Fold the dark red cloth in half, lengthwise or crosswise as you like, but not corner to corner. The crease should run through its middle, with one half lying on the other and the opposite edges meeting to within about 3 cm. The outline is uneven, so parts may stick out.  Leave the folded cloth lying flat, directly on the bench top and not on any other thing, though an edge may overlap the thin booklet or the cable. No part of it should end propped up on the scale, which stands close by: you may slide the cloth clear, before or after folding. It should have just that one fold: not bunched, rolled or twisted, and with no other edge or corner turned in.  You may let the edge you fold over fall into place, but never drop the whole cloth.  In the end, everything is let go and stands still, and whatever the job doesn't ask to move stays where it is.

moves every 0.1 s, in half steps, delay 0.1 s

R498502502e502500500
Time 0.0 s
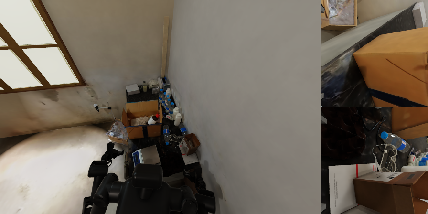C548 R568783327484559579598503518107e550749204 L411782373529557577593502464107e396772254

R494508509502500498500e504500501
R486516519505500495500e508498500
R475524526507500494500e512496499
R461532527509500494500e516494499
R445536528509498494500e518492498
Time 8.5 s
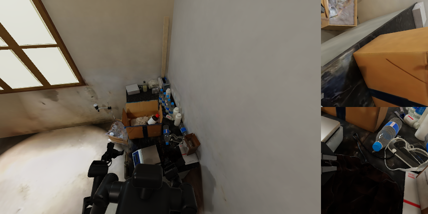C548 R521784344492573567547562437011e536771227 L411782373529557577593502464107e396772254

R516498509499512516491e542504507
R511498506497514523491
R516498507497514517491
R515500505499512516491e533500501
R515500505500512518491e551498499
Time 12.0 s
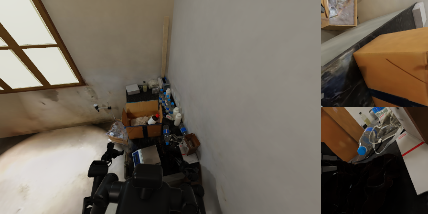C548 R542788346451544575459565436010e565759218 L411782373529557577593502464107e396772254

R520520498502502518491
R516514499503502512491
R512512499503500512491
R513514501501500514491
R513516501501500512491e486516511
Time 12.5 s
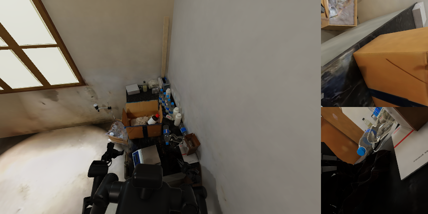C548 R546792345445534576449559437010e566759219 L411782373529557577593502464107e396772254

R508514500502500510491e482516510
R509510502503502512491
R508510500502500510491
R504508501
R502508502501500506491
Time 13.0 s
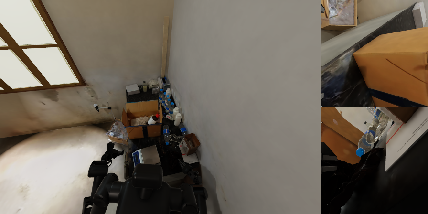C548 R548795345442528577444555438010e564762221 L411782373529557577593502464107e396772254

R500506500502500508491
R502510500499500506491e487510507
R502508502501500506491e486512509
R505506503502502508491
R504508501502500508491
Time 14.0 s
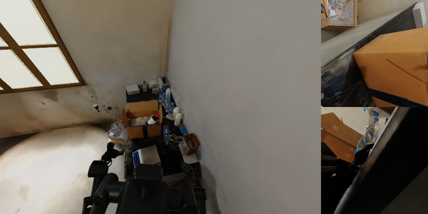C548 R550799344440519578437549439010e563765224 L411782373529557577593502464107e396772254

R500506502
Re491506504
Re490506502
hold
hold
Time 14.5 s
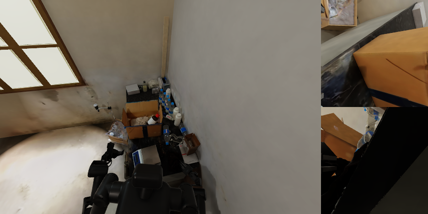C548 R550799344439518577437548439010e562766225 L411782373529557577593502464107e396772254

hold
hold
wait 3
R500500500500500500531
R500500500500500500531
R500500500500500500524
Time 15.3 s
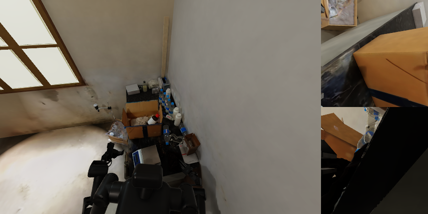C548 R550799344439518577437548439025e562766225 L411782373529557577593502464107e396772254

R500500500500500500507
hold
hold
hold
hold
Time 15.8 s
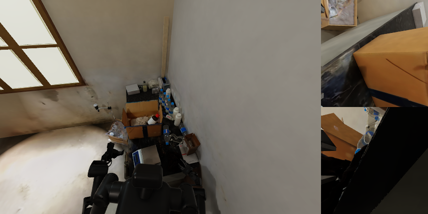C548 R550799344439518577437548439040e562766225 L411782373529557577593502464107e396772254

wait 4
R499500488
R499500476
R498502474
R498500474
R498498472
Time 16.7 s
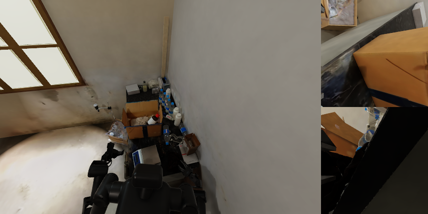C548 R550800340439518577437548439040e561764222 L411782373529557577593502464107e396772254

R500498469
R500498469
R500500480
R500496482e511482483
R500490480e514476481
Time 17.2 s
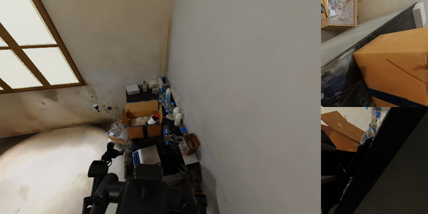C548 R550799334439518577437548439040e560761218 L411782373529557577593502464107e396772254

R495492475
R495494478
R500492482
R501492484
R499494486e512482487
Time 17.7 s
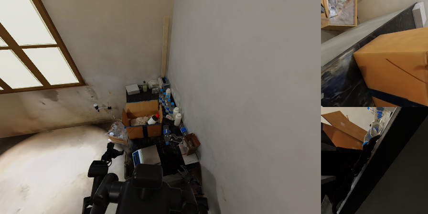C548 R550797329439518577437548439040e561757214 L411782373529557577593502464107e396772254

R501490484e507480484
R497488476
R498484474
R501482475e509468476
R499484478e544452478
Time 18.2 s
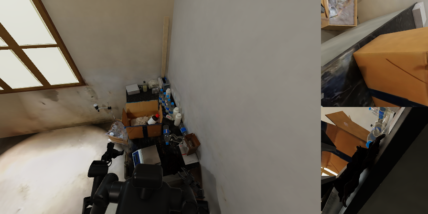C548 R550794324440518578437549440040e559754210 L411782373529557577593502464107e396772254

R494496483
R494502491497496503500e503494495
R497500497e479510498
R502496502
hold
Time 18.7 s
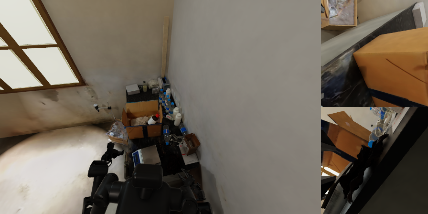C548 R549793322440519578437549440040e565748208 L411782373529557577593502464107e396772254

hold
hold
hold
hold
hold
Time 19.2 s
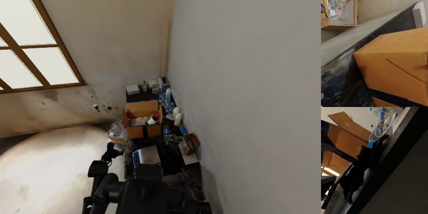C548 R549793322440519578437549440040e565748208 L411782373529557577593502464107e396772254

hold
hold
hold
hold
hold
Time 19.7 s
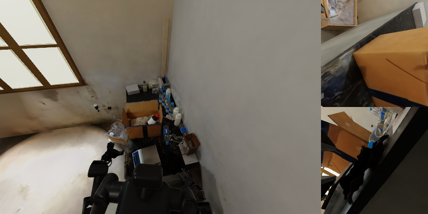C548 R549793322440518578437549440040e565748208 L411782373529557577593502464107e396772254

hold
hold
hold
hold
hold
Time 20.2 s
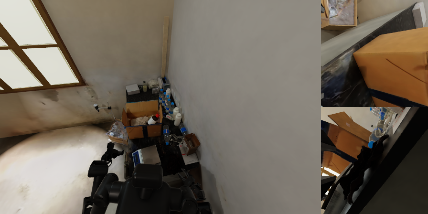C548 R549793322440518578437549440040e565748208 L411782373529557577593502464107e396772254

done
